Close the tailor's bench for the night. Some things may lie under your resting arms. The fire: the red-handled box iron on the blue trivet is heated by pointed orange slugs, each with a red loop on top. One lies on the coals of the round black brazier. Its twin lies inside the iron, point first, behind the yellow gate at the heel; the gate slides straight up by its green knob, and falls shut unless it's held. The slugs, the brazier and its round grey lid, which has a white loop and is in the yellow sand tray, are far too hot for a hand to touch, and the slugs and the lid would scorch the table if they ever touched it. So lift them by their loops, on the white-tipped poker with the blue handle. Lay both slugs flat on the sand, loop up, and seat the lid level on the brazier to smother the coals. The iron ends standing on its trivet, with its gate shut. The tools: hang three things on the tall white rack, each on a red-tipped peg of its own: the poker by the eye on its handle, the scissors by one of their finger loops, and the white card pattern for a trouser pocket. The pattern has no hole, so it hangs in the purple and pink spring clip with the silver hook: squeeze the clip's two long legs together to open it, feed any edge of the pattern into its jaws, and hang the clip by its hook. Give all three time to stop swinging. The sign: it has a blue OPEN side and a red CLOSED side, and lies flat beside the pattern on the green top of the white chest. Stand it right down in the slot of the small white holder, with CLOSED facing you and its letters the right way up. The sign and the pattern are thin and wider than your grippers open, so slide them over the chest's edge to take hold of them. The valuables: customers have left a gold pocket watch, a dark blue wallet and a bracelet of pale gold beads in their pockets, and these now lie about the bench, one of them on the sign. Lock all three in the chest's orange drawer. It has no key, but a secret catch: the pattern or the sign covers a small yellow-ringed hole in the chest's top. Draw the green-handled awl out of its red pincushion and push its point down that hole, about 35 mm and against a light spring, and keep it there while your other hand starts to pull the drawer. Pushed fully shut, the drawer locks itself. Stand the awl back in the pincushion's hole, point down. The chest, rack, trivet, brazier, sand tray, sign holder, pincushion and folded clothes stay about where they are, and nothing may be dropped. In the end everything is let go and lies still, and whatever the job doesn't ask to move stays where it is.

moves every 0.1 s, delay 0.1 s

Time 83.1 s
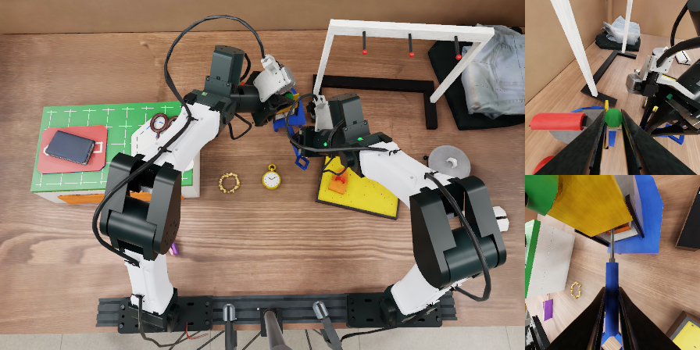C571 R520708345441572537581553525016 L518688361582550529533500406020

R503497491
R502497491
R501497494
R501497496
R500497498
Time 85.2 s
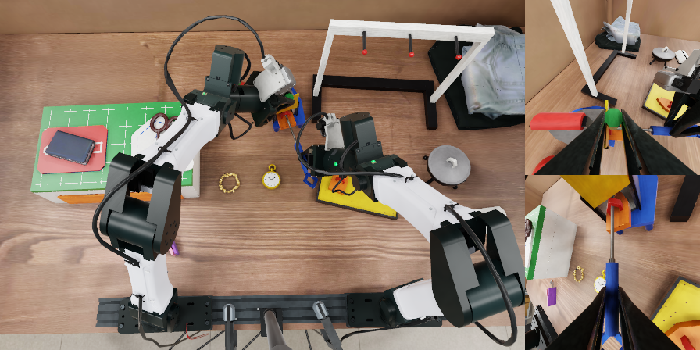C571 R525706332441572537580554524016 L518688361582550529533500406020

R508503480
R508503481
R507503484501501500490
R506503486
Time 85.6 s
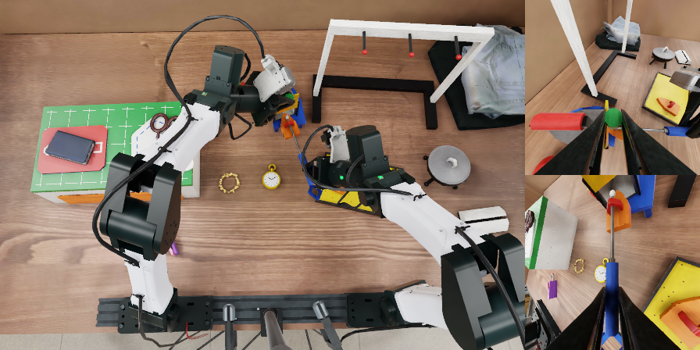C571 R527706325441571537580554525016 L518688361582550529533500406020

R504503492
R503502495
R503502495
R503503493
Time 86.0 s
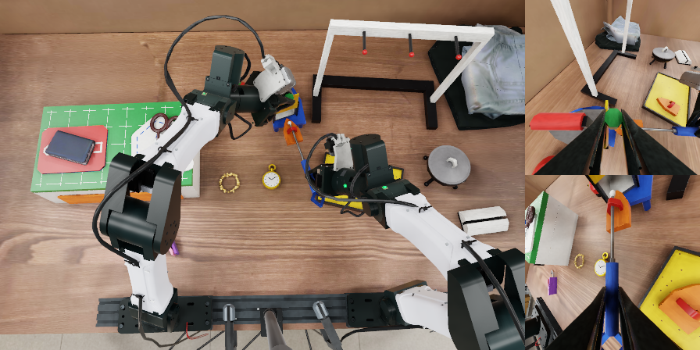C571 R528706321441571538580554525016 L518688361582550529533500406020

R503502493
R503502493
R503503494
R502504496
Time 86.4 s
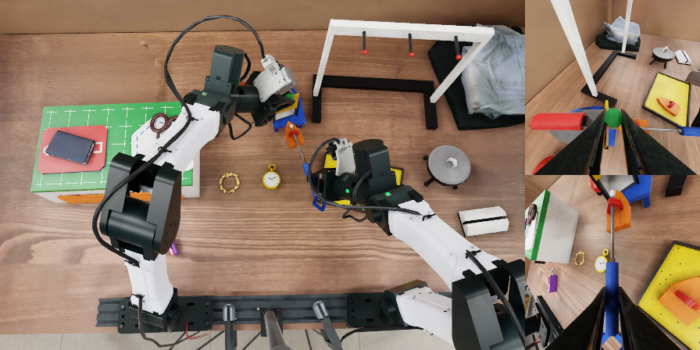C571 R529706319440570538580554525016 L518688361582550529533500406020

R502504498
R501504499
R501504499
R501504499
R501504499
R501504499
R501504499
R501503499
R501503500
R501503500
R501503500
R501502500
R501502500
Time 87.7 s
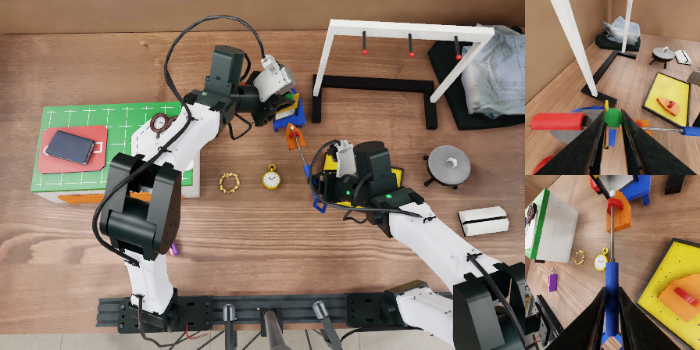C571 R529706318440571538580554525016 L518688361582550529533500406020

hold
hold
hold
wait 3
R512491497502497497490 L500504500
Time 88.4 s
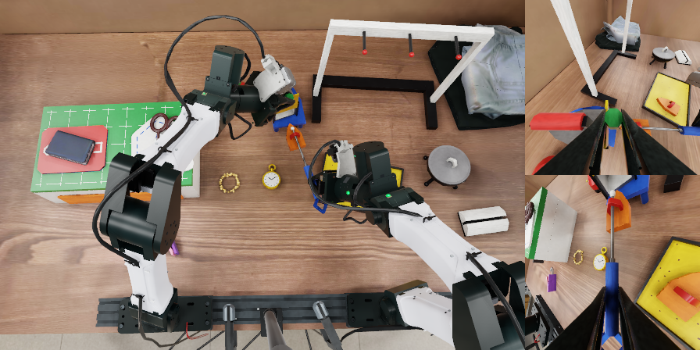C571 R530706318441571538581554524016 L518688361582550529533500406020

R524483493504495494490 L500507499
R522475497508493495490 L500508499
R521465503515489496490 L499511499
R523464502515487495490 L499513498
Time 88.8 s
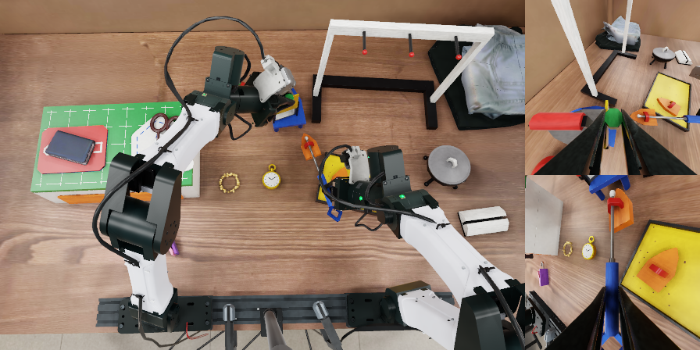C571 R539707313447578534585549520016 L518688361582550529533500406020

R520466502514487495490 L499513498
R522467503516485494490 L499515498
R526469502516484494490 L499517498
R523473502516485494490 L499518498
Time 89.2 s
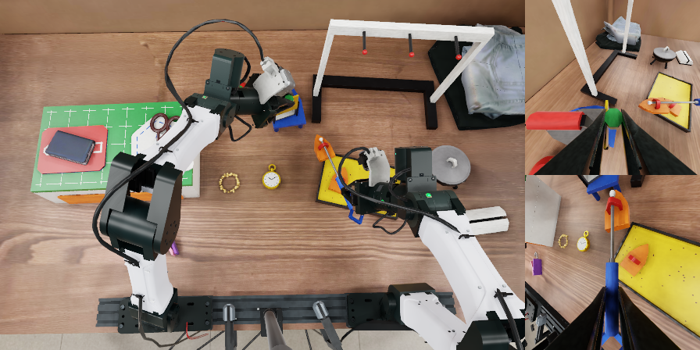C571 R549702310450580533586542527016 L518689361582549530534500406020

R524476502517484493490 L499520498
R528478500516483493490 L499522499
R525480500515484493490 L499522499
R526483502517483492490 L500524498500502502490
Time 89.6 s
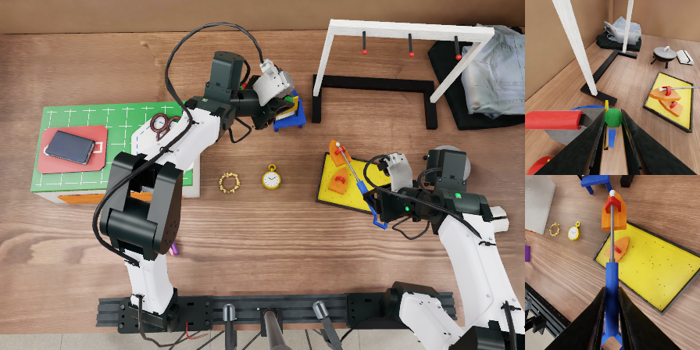C571 R561700307454582533587534536016 L518690360582548530534500406020

R528487500516483492490 L501526498501503502490
R525489500515484493490 L501527498501504502490
R526494501515483492490 L502526497500506502490
R528498500514483492490 L503526496500508502490
